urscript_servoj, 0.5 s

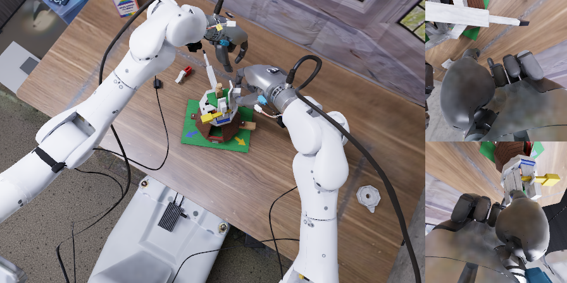R joints -10 -41 -34 -96 -13 4 57, 601 -54 285, -17 32 -93, -93 -38 4, 12, tips -32 -155 234, -31 -174 235, -13 -152 139, 9 -147 136, 26 -157 126. L joints 3 -1 23 -66 65 5 -68, 693 1 241, -19 -18 -96, 98 0 -20, 25, tips -35 142 237, -35 175 237, -12 143 142, 9 141 144, 23 151 131. Camera 318 -134 956, 20 11 -97, 48 -88 0
servoj([-0.1742, -0.7077, -0.5918, -1.6733, -0.2199, 0.0734, 0.9888]) # right
rq_move(222) # right
set_thumb([-0.032, -0.155, 0.234]) # right
set_index([-0.031, -0.174, 0.235]) # right
set_middle([-0.013, -0.152, 0.139]) # right
set_ring([0.009, -0.147, 0.136]) # right
set_little([0.026, -0.157, 0.126]) # right
servoj([0.0564, -0.0139, 0.3934, -1.1462, 1.1386, 0.0903, -1.1829]) # left
rq_move(188) # left
set_thumb([-0.035, 0.142, 0.237]) # left
set_index([-0.035, 0.175, 0.237]) # left
set_middle([-0.012, 0.143, 0.142]) # left
set_ring([0.009, 0.141, 0.144]) # left
set_little([0.023, 0.151, 0.131]) # left

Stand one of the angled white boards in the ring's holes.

servoj([-0.1908, -0.7131, -0.5909, -1.6843, -0.2294, 0.0668, 0.9749]) # right
rq_move(255) # right
rq_move(191) # left
set_thumb([-0.035, 0.141, 0.237]) # left
set_index([-0.034, 0.174, 0.236]) # left
set_middle([-0.012, 0.144, 0.142]) # left
